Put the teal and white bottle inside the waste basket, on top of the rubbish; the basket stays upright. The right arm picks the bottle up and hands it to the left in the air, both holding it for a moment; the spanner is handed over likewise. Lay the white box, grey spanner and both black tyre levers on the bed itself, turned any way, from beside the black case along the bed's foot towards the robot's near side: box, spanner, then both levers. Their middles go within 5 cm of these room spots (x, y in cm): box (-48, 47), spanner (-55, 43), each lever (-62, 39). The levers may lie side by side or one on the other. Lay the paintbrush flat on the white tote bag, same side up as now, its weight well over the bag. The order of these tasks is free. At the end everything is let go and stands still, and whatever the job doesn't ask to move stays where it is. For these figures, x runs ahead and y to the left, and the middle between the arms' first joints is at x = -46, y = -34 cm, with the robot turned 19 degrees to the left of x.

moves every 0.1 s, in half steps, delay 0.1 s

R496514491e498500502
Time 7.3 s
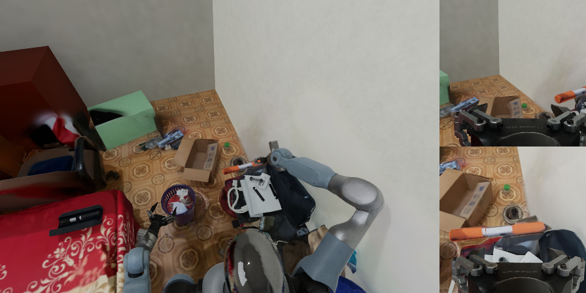C550 R562756438490582556598500518104e619660327 L430756369521526594598500479104e428766214

R487552463495496497500e493498505
R482604419487492493500e484494509
R480646373483488492500e477492512
R487672328477486491500e472492515
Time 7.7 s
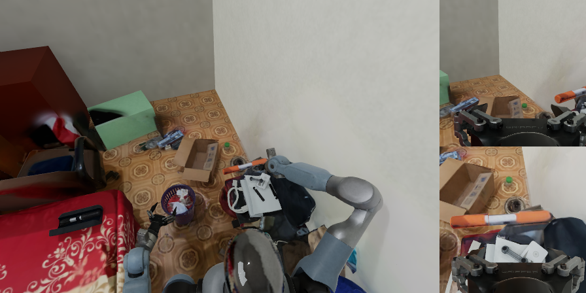C550 R559773425490585552597498522104e617659329 L430756369521526594598500479104e428766214

R502676288471488490500e468490516
R518664259469490491500e466490517
R532640241469494493500e466492515
R542606239469496493500e466492515
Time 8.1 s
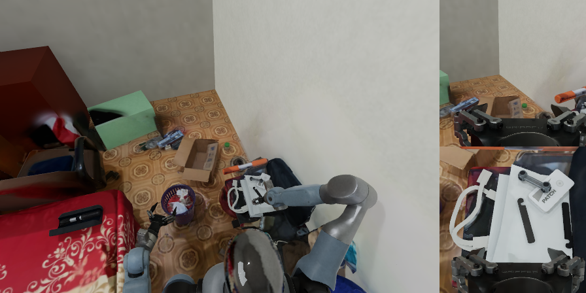C550 R562805381492593535596498528104e610657332 L430756369521526594598500479104e428766214

R543570256471500494500e468492514
R540540290474502497500e473494511
R532520337480504498500e480496508
R521506402488504498500e487498505
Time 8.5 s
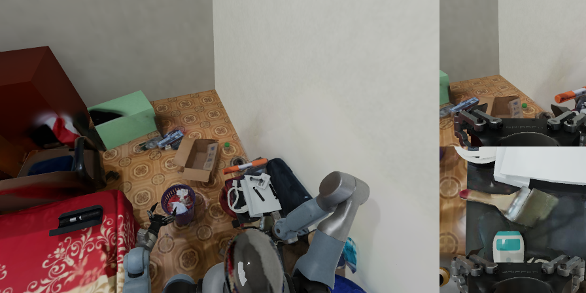C550 R570815340495598519596500527104e605656334 L430756369521526594598500479104e428766214

R507502457494500499500e493500503
R502502488
hold
hold
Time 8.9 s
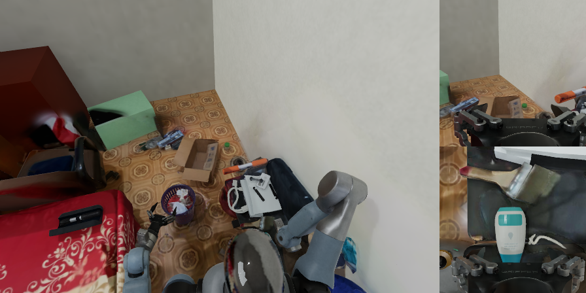C550 R571815335495598517596500527104e604656335 L430756369521526594598500479104e428766214

hold
R496506499500500500478
R493512503500500500478
R488524508498498500484 Le472470486
R485534513 Le465460482
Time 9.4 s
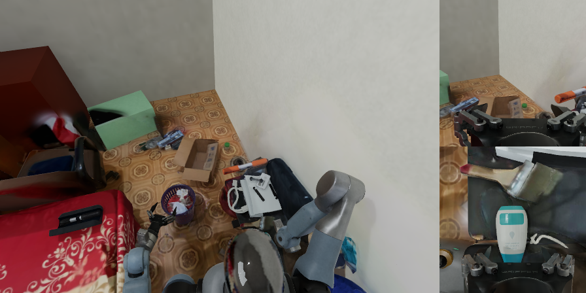C550 R569818335495599516596500528082e603659337 L430755370520525595598499479104e427765213

R487542516500498500500e499550533 L500508498
R489548514e502556531 L500504498
R492542511 Le476470489
R494536509 Le468460487
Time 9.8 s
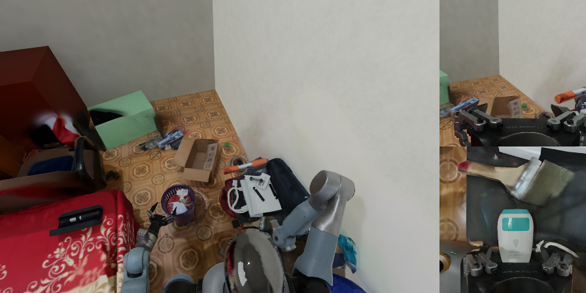C550 R567826337495599516596500529082e602668343 L430756370520525595598499479104e423760211

R496524507 L500506498
R499516506
R499508506502498500464 Le487482495
R497502504500498500464 Le487482495
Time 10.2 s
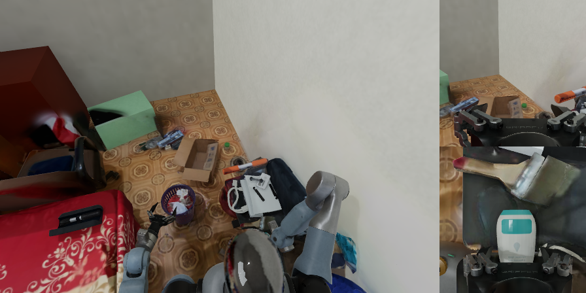C550 R567830338495599516596500529073e601672345 L430756370520525595598499479104e419756210

R500500502500500500474
R500500500500500500483
R500500500500500500483
R500500500500500500483
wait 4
R500490502
R498480502502496500490
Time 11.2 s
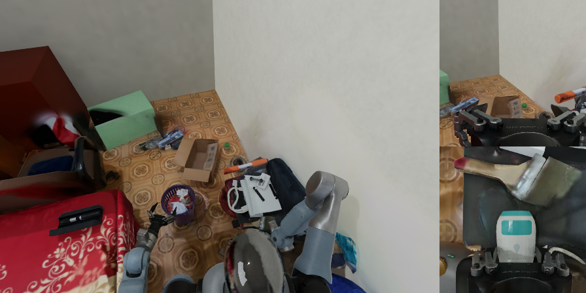C550 R567830338495599516595500530064e601670344 L430756369520526594598500479104e417754209

R495458503502492500490 L508502502498504502486
R493442503502492500490 L516504503496508501486e460464506
R487424512504486501490 L531508509491518502489e436448521
R485414511504482503490 L539518510485524505500
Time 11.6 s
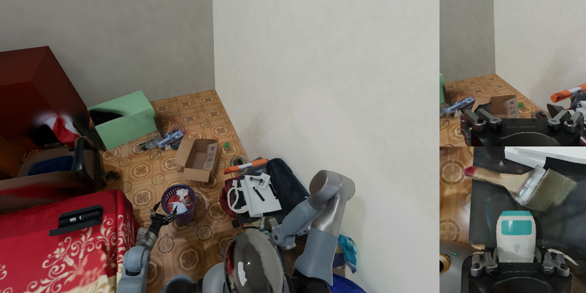C550 R565819339493598517593500537064e601660338 L434757370527529592596500472091e411749213

R473410521504476503490e499408428 L549520512482530507500
R466412528504470501490 L558518516482534508500e412430569
R443422547506460501490 L560520517481536510500e407414583
R429432557505452503490 L560524515481536512500
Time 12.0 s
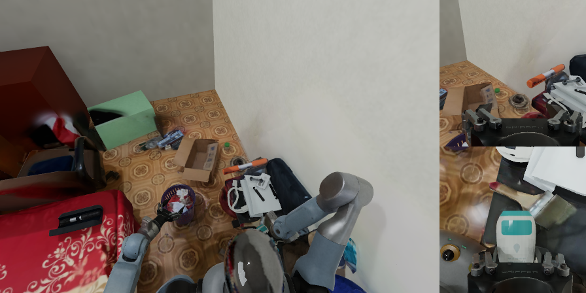C550 R558802343488598516582501557064e599645327 L447760373546542578586500450090e395736226

R415448574504446503490 L558524514483536513500
R407460583504444501490 L558520516485536513500
R400470589504442501490e471514529 L557520518485534515500e450382620
R398478585502442500490e477530540 L557520518484536517500e467368630
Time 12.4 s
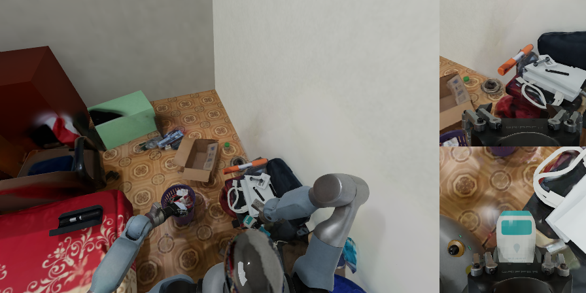C550 R540794357482598509551501586064e590641326 L460764376559555559570500429090e383716249

R394480586502442500490 L558524514486536518500
R392480586504442501490 L556528516486536518500
R394480588504442501490e451542549 L556526514488536518500e526380638
R394480588502442502490e456554552 L556522518490534518500e543384636
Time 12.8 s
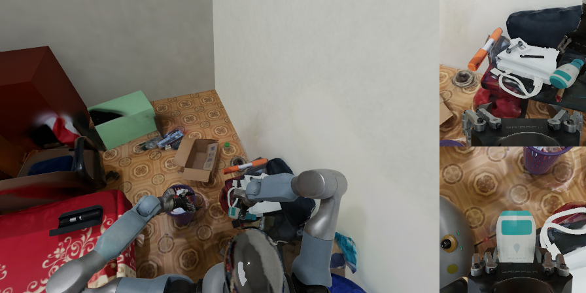C550 R520791371480598501508501600064e580647335 L474768379566567535548499412090e382694275

R404480580502450502490 L541520517492530521500
R413480572504458503490 L539516516494526517500
R438486552502470502490e477542530 L528512512498518512500
R457490538502482502490e502544529 L517508508499512506500
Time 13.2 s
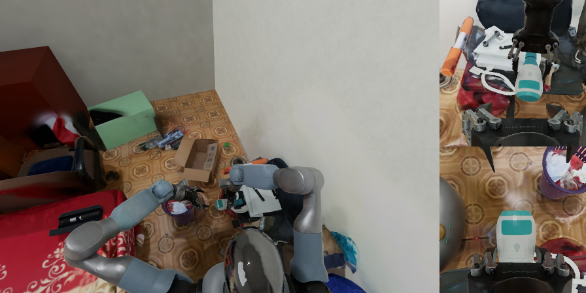C550 R504788384481598494475501597064e572655342 L483771381562576520530501405090e390679295

R475494519500494502490 L505504503497506504500
R488494508
R498496502
R498498500
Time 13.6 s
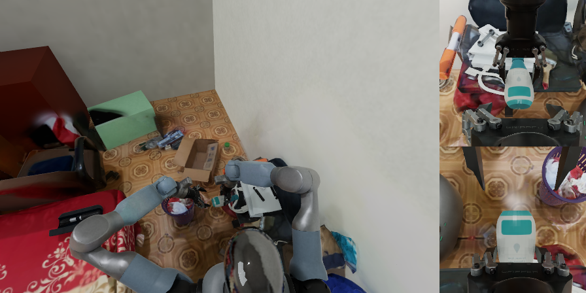C550 R501788387481598494472501596064e572659344 L484772382562577518528500404090e392677300

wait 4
L504506501
L510514502
L522526505
L531536507
L537544508502500498500
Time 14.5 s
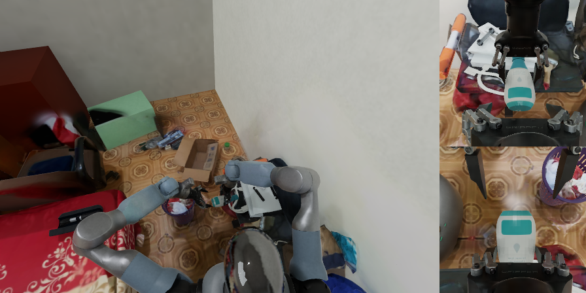C550 R501788386481598494472501596064e572659344 L487776383561577518528500404090e394678303

L539548508
L534544503
L530536504
L519524506
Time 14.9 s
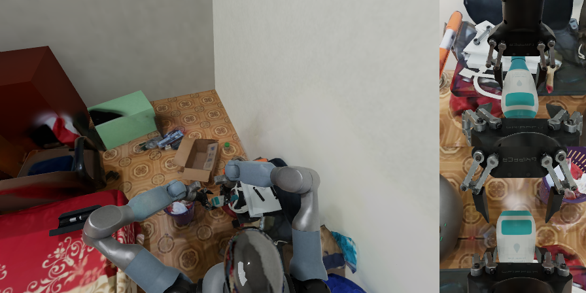C550 R501788386481598494472501596064e572659344 L494785384562576519528501404090e397680310

L512514502
L505506503500500500460
L504502501500500500460
L502500500500500500467
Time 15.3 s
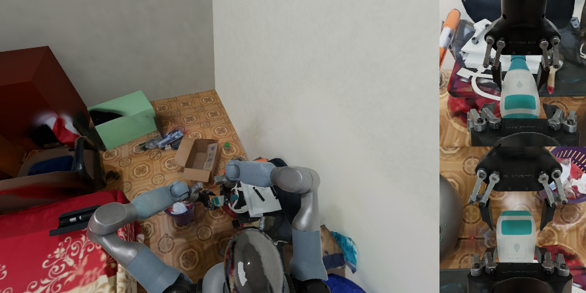C550 R501788387481598494472500596064e572659344 L496787385562576518528500404067e399681313

L500500502500500500481
L500500502500500500481
L500500502500500500481
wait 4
R500500500502500500524
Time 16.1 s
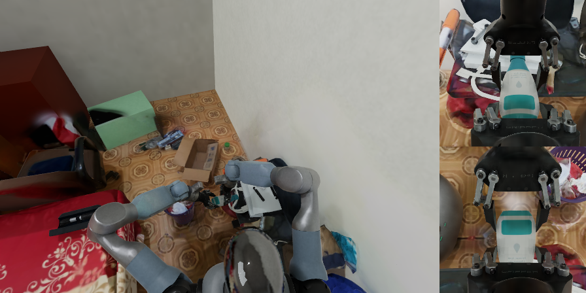C550 R501788387481598494472501596064e572659344 L496787385562577518528500404067e399681313

R500500500502500500524
R500500498500500500519
R500500502500500500506
hold
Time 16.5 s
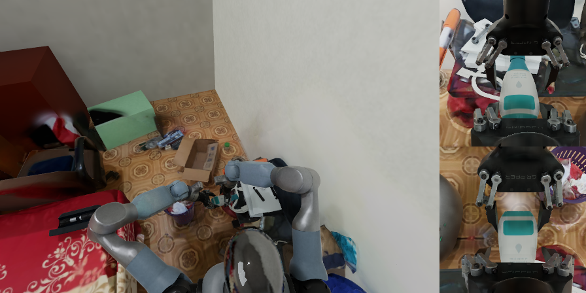C550 R501787386481598494472500596086e572659344 L496787385562577518528500404067e399681313

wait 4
R506492501
R510484502
R522464511e544498497 L489502506500494500490
R532452513500502500500e557496493 L475504511500488500490
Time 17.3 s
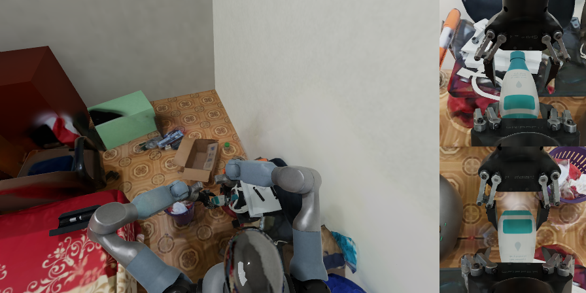C550 R503784387481598494471500596086e575658343 L495787385562576519529500404067e398682312

R544450526500510500460 L444510521500474502490
R558454537500514498460 L424512531500464502490
R578474555503524496468 L404516537500456502490
R592494566503530495486 L393520543497452504490
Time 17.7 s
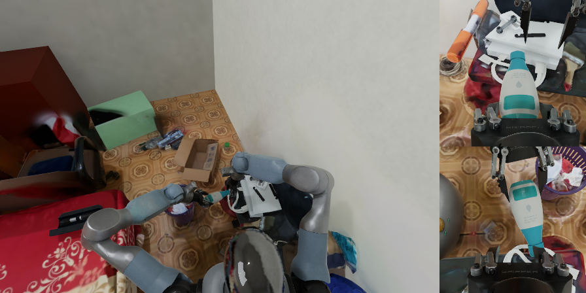C550 R514775394481598496481500598048e583657342 L481789392554577534552501415067e393684306

R598510570502534492500 L391528543497450504490
R599516574502536492500 L392530545500450502490
R599520574499534494500 L394544539496450501490
R599520574499534494500 L396554539495450503490
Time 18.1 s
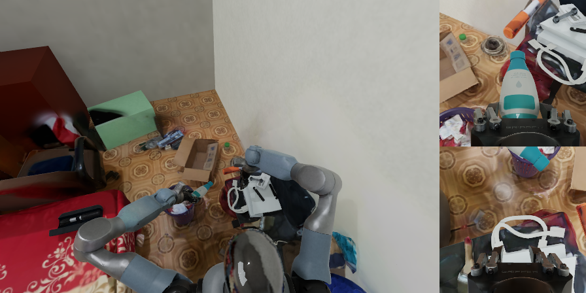C550 R533777408485599501505500600044e589659342 L459796401537579549580500440067e389688301

R599520574499536494500 L402562539495452503490
R597522572499534494500 L409568536495454503490
R594528569499530494500e490530518 L416580531495458503490
R590532566499528494500e485534521 L424586531496460501490
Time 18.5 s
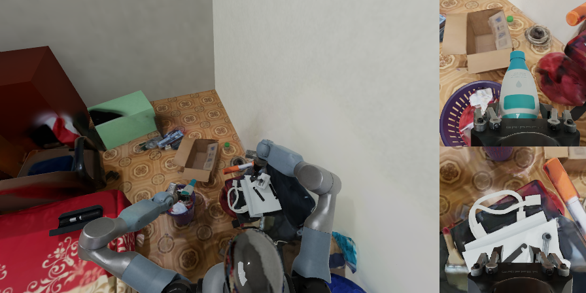C550 R552782422488599503528501596044e591666345 L440810409518581556595500470067e390694304

R582542558501522494500 L429596526496464501490
R571550550501518496500 L436598523495466503490
R554560536498512498500 L443604519495468503490
R539564529500506498500 L451606518496472501490
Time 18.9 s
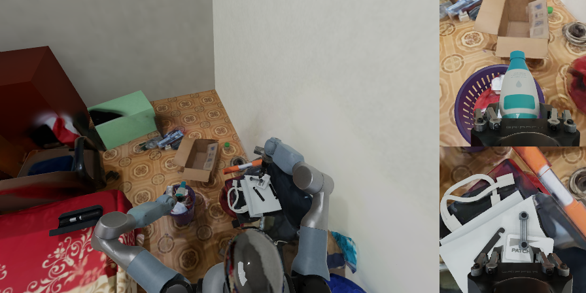C550 R565791432491600504540500592044e589675350 L428829414503583556600500495067e395703314

R521558515 L459598512496476501490
R509552508e483534513 L465586511497480504490
R503536505e481522510 L478558510498488502490
R506526501 L484538507498492500490
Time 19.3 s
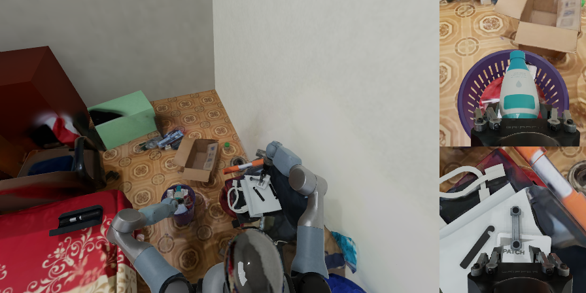C550 R567801434492600504540500591044e588682353 L422847415495585553600500509067e401713321

R506512501 L487516505
R504506501 L495506503
hold
L499498504
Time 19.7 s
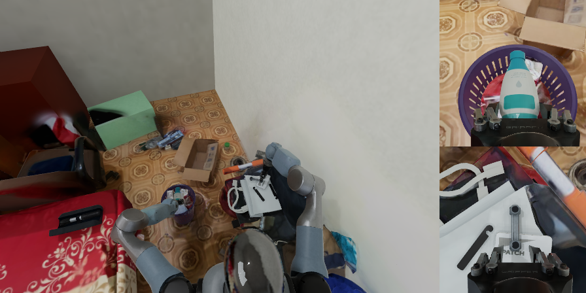C550 R567802435492600505541499591044e587684353 L421849416494585552599500511067e403716322

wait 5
R500504500 L500508500
R500510500 L498518500
R498520498 L498538500
R498528498498498500500 L498552500
